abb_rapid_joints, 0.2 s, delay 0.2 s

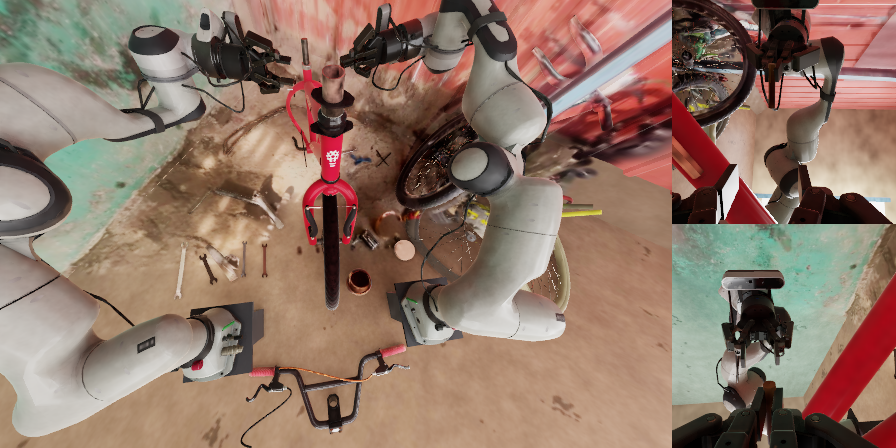R joints -13 63 32 -38 54 82 -6, 721 -133 728, -25 96 -12, 3 -12 -99, 9. L joints 23 49 -50 -73 -54 103 15, 668 31 738, -22 -98 -3, 1 -3 100, 50. Camera 102 -11 1106, 30 -9 -95, -12 -99 6
T_ROB_R: MoveAbsJ [-12.8,62.6,32.4,-37.7,53.6,81.9,-6.4], vmax, fine, tool0;
T_ROB_R: g_MoveTo 9.3;
T_ROB_L: MoveAbsJ [23.3,49.1,-50.3,-73.1,-54.5,103.5,14.8], vmax, fine, tool0;
T_ROB_L: g_MoveTo 50.5;

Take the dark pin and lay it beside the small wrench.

T_ROB_R: MoveAbsJ [-5.0,67.6,36.1,-30.8,57.2,87.9,-2.8], vmax, fine, tool0;
T_ROB_R: g_MoveTo 0.1;
T_ROB_L: MoveAbsJ [19.0,52.1,-50.3,-67.8,-55.5,106.8,14.0], vmax, fine, tool0;
T_ROB_L: g_MoveTo 49.9;
